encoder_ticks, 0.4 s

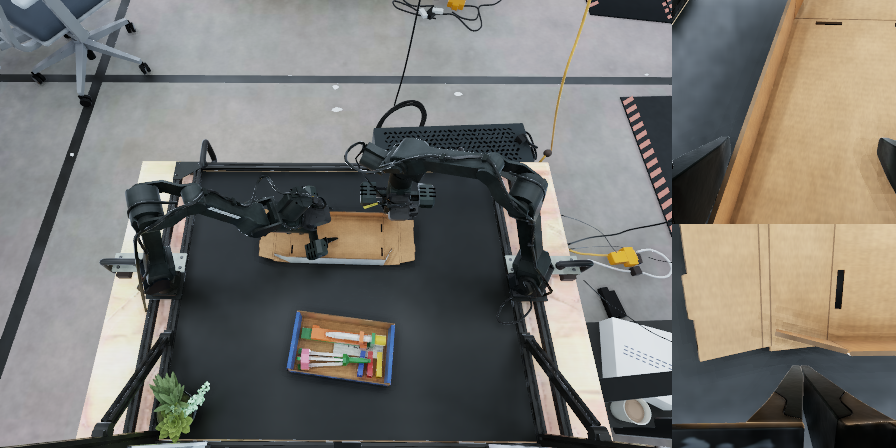R joints -32 118 89 -62 0 -121, 209 -134 52, -1 0 -100, 3 100 -1, 0. L joints 22 107 46 21 1 14, 164 37 38, 26 -72 -65, -97 -20 -16, 80. Camera -294 19 1025, 42 0 -91, 1 -100 0
1682,3396,3062,1348,2046,674,0,2300,3266,2574,2283,2063,2205,80

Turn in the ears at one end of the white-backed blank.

1716,3375,3002,1389,2054,708,0,2300,3271,2574,2279,2056,2205,80
